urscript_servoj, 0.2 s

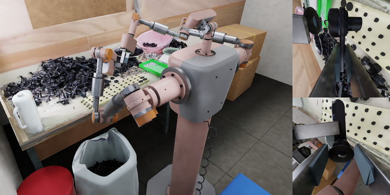R joints 1 105 38 -26 90 96 20, 514 98 201, -23 54 -81, 32 -75 -58, 39. L joints -131 -88 114 -122 -43 104 90, 523 147 172, 40 -65 -64, -35 54 -77, 6. Camera -487 752 740, 63 -53 -56, -64 -77 0
servoj([0.0200, 1.8361, 0.6631, -0.4479, 1.5735, 1.6769, 0.3495]) # right
rq_move(129) # right
servoj([-2.2842, -1.5361, 1.9982, -2.1306, -0.7543, 1.8119, 1.5657]) # left
rq_move(235) # left

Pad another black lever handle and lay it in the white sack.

servoj([0.0090, 1.8447, 0.6569, -0.4536, 1.5672, 1.6626, 0.3566]) # right
rq_move(136) # right
rq_move(255) # left
